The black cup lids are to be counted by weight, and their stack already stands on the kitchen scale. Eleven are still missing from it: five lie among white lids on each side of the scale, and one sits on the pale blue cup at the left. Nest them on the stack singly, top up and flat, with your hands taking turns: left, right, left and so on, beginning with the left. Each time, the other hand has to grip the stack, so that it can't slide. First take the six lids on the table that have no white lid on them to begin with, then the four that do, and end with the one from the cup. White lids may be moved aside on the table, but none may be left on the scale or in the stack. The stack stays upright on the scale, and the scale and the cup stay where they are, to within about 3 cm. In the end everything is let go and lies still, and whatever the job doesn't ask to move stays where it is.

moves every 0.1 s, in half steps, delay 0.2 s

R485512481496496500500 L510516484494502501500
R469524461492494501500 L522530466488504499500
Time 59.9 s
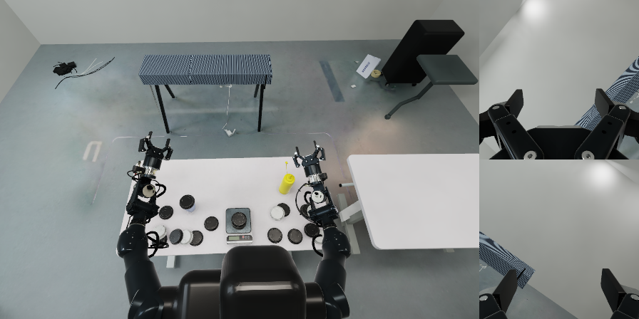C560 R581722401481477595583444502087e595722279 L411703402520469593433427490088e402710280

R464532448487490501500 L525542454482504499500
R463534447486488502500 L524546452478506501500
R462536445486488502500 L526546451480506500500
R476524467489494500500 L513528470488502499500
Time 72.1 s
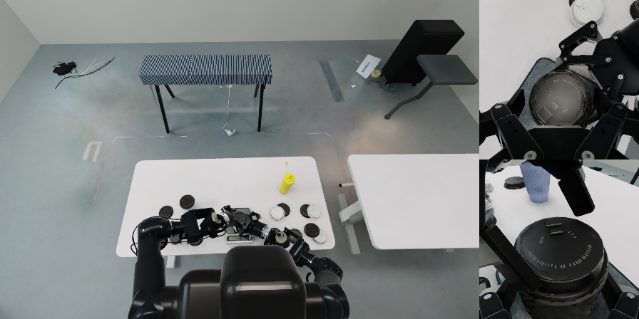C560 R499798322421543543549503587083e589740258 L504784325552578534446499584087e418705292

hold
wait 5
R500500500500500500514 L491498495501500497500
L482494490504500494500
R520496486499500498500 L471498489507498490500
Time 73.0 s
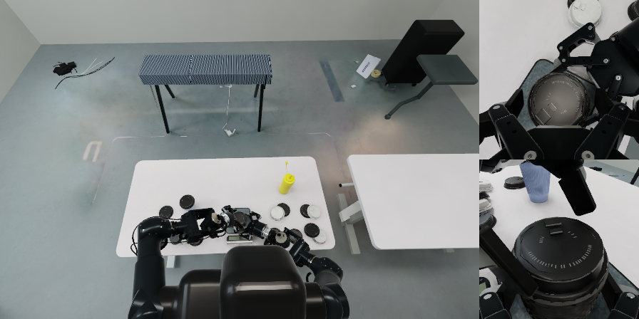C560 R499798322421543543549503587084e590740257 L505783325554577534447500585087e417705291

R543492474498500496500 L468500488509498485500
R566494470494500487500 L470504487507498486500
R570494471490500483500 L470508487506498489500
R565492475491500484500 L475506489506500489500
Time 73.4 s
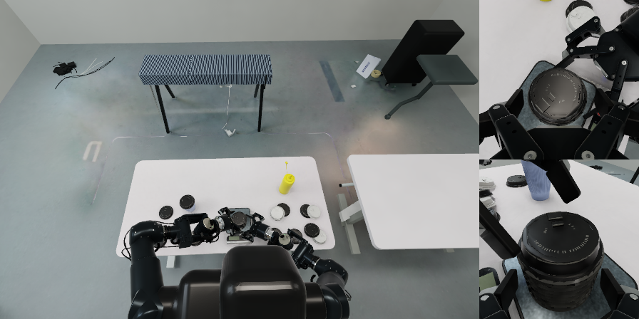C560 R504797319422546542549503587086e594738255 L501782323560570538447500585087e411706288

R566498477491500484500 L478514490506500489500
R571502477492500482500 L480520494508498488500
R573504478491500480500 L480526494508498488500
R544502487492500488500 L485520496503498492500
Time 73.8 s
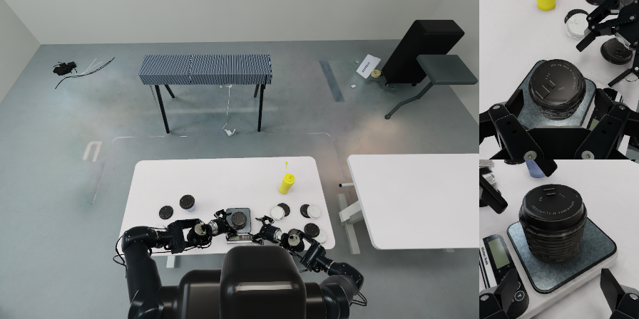C560 R518796314428557539549503587086e604731252 L498783321567562541448500585087e405708284

R545504488493500490500 L488522499503498492500
R558506483492500486500 L494522501508498490500
R575508482491500480500 L492530497506498489500
R544504487494500487500 L496520495503500492500
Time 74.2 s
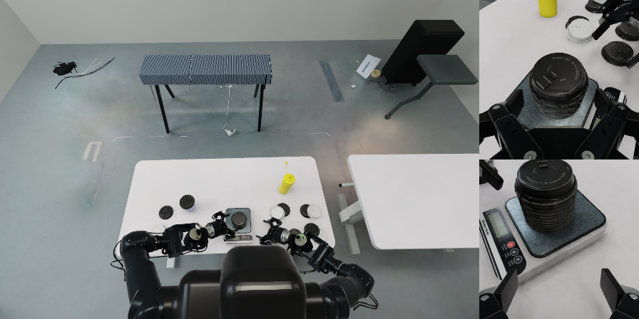C560 R529796311434566535550504587086e610726251 L496786320571554545447500585087e403711280

R541508488495500489500 L497520499504500494500
R544512487492500488500 L502518499505500491500
R549514487492500488500 L499522498503500492500
R537510490493498490500 L499518498504500494500
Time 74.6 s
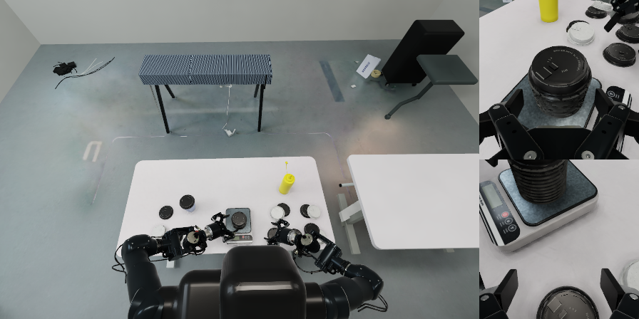C560 R540798308441574532550503586086e614720250 L496789320575547547447500585087e404715278

R527508492497500493500 L499512498
R518514496498500495500 L501512497501500497500
R512518497 L501510502502500495500
R510518498498500496500 L500510500
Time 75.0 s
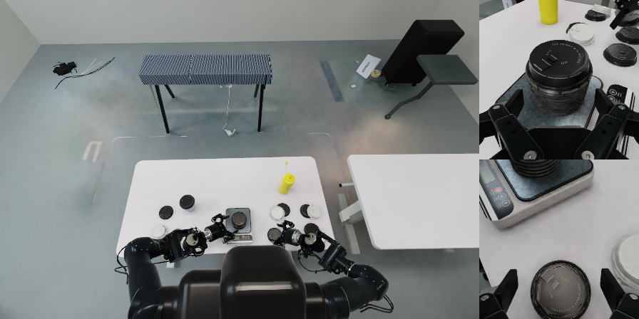C560 R547800306446579529550503586086e616717249 L496792320577542548447501585087e406719276

R505514498 L500508500501500497500
R505514498498500496500 L503506501503500497500
R505516498 L501508502
R505514498497498497500 L501506502501500497500
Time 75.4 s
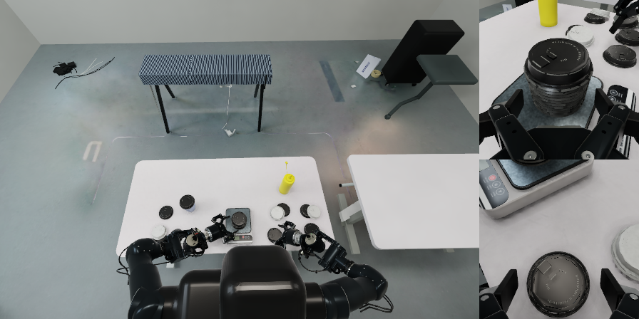C560 R549803306448581528551502586086e616718250 L496793320578539548447501585087e407720275

R503510497 L501504502
hold
hold
hold
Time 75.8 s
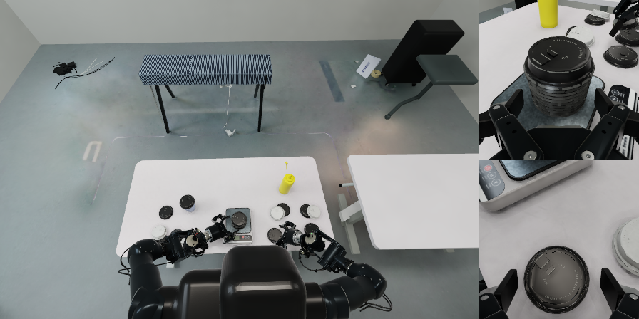C560 R550805306449582527550503586086e615719250 L497794320579538548447501585087e408722275

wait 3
R496512502 L515502509
R495526502 L530506517
R493526503 L535504519
R493522503 L532502516
R495512502500500500495 L518500510502500499495
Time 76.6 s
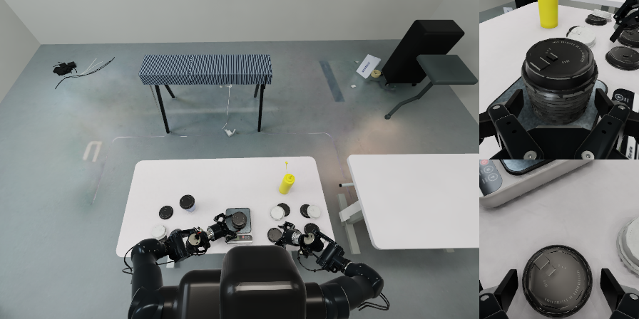C560 R549809306449582527550503587086e614720251 L501795323579538549447501585087e411723276

R498504501500500500495 L506500504500500500495
R501500502502500499490 L500502500501500502490
R500500500502502499490 L498502501501500502490
R500500500501502502490 L500502500500500500495
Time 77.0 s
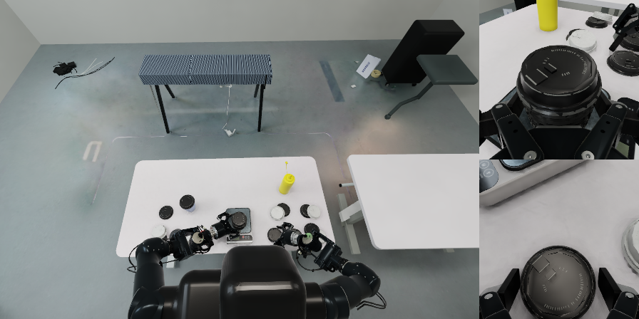C560 R548810307449582527550503587080e613722251 L503795324579538549447501585084e414724276

R499500498498500501490 L499502498500500500495
R503500501500500500490 L499502498498500501495
R501500502500500500495 L499502498498500501505
R500500500500500500495
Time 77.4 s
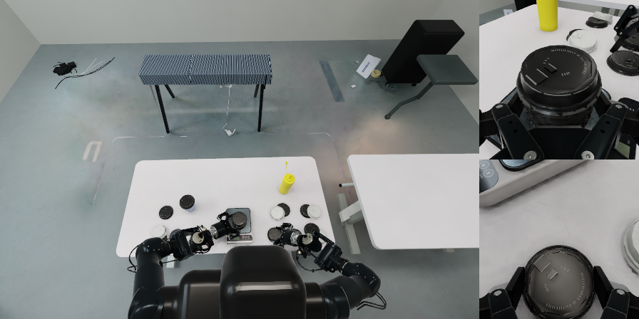C560 R548810307449582527550503587073e613722251 L503795324579538549447501585084e414724276

R502484499500500500495
R500470500500500500505
R502476504
R501478502
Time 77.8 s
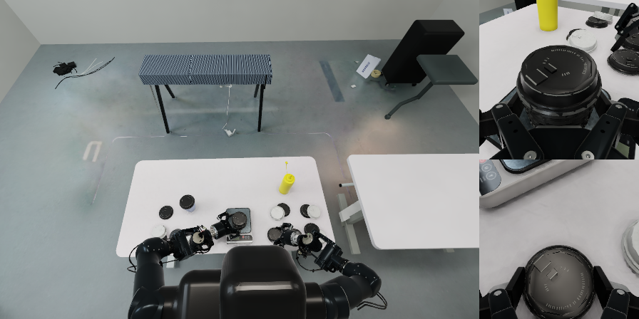C560 R548807306449582527550503586073e614721251 L503795324579538549447501585084e414724276

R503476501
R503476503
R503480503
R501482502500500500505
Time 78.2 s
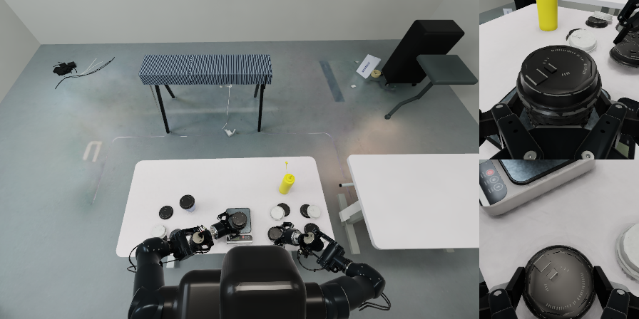C560 R548803306449582527550503586070e615718251 L503795324579538549447501585084e414724276

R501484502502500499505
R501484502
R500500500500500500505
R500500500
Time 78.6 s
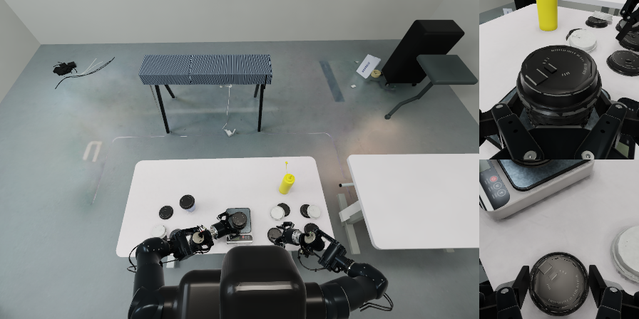C560 R548800306449582527550503587064e616717250 L503795324579538549447501585084e414724276

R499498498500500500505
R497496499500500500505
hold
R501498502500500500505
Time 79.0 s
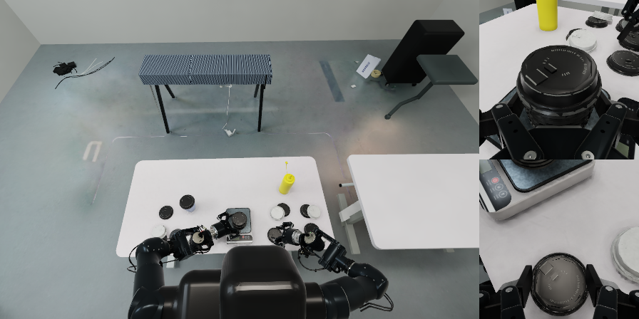C560 R548800306449582527550503586059e616717250 L503795324579538549447501585084e414724276

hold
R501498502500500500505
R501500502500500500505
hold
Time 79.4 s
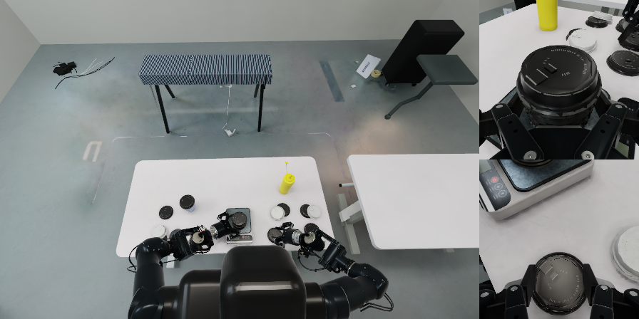C560 R548800306449582527550503586052e616717250 L503795324579538549447501585084e414724276

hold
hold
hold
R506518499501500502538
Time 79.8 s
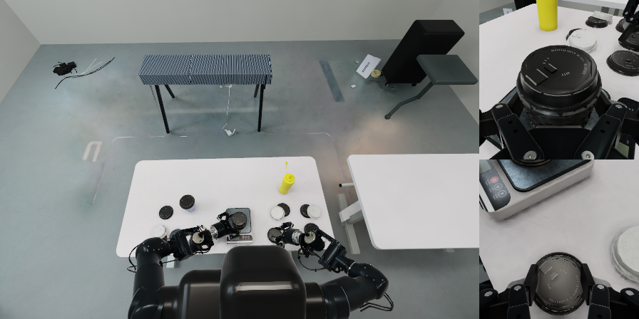C560 R548800306449582527550503586049e616717250 L503795324579538549447501585084e414724276

R513534499501500502538
R506544495499500498526
R495540498499500498507
R489532500
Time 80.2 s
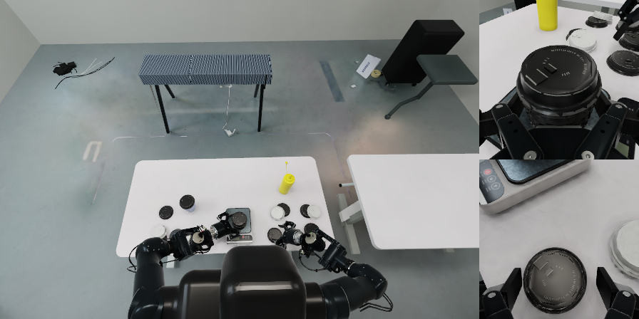C560 R550804307449582528550502586083e616718250 L503795324579538549447501585084e414724276

R493526503
R495514502501500502495
R496506500501500502495
R497502499500500500490
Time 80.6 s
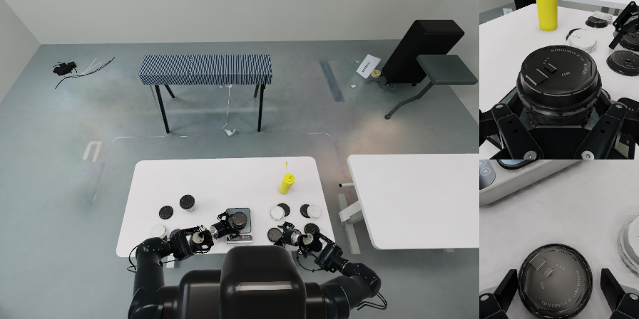C560 R549810307449582528551502586085e613722251 L503795324579538549447501585084e414724276

R498502496498498501490
R499502498498498501490
R500500500500500500490
R499500498500500500490
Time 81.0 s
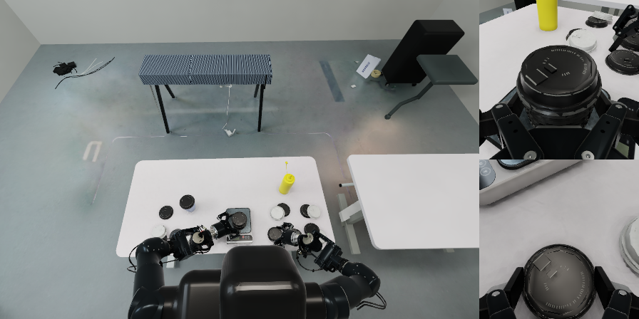C560 R549810307449581527550503587074e613722251 L503795324579538549447501585084e414724276

R498502496500500500495
R499502498500500500495
R499484498500500500495
R499468498499500498505
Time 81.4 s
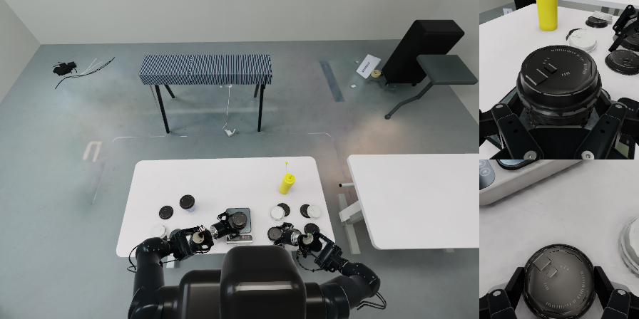C560 R549810307449581528550502586074e613721251 L503795324579538549447501585084e414724276

R502446504
R502432505
R503454507
R504484505
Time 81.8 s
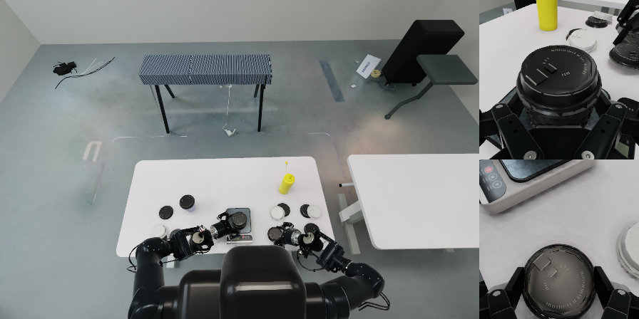C560 R548803306449582526550503586074e615719251 L503795324579538549447501585084e414724276

R503498503
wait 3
R480482509
R458468514
R427446524
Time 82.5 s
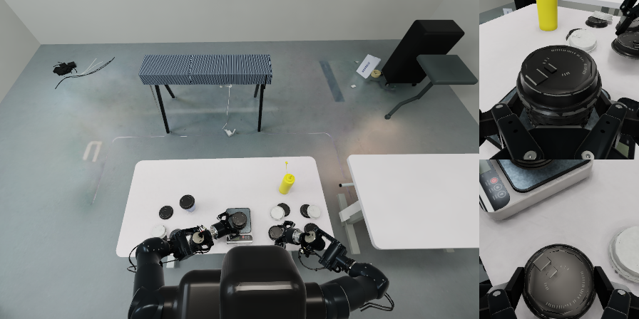C560 R548799307450583527551502586074e616717252 L503795324579538549447501585084e414724276

R414436528
R402426531
R401428529e473468600
R402432531
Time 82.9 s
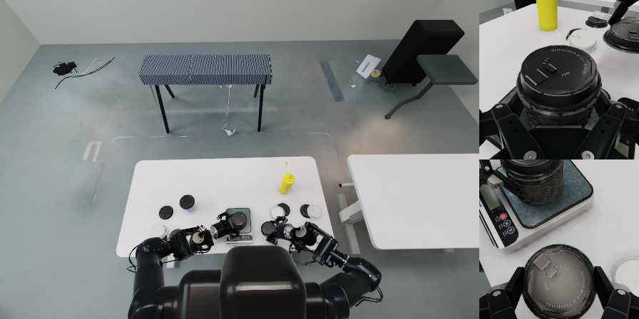C560 R533787312450582527552503586074e611718261 L503795324579538549447501585084e414724276

R406434536504496500500
R412456533504496500500
R421482529
R427496522
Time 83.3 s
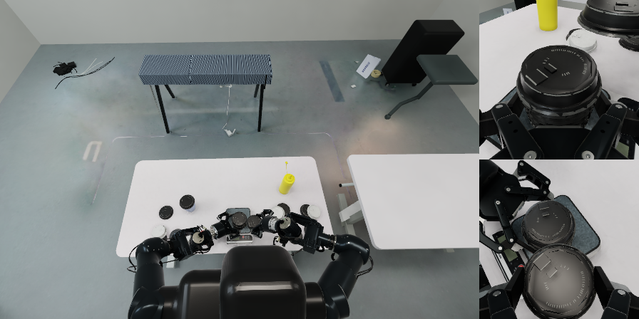C560 R514776318449582527551503586074e603712279 L503795324579538549447501585084e414724276

R453498512
R462508508
R463518510e461484531
R460516509e458476534
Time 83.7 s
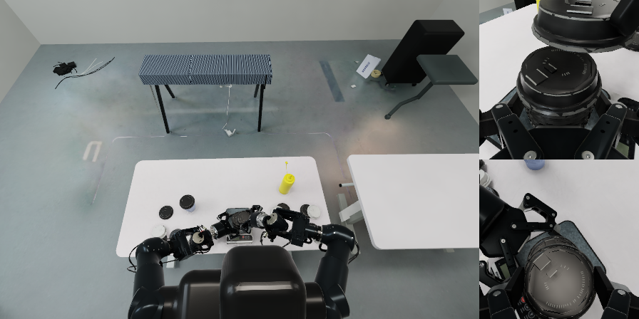C560 R504776321449582528551503586074e593711287 L503795324579538549447501585084e414724276

R479508512
R491512504
R497520499
R497524497e489480514
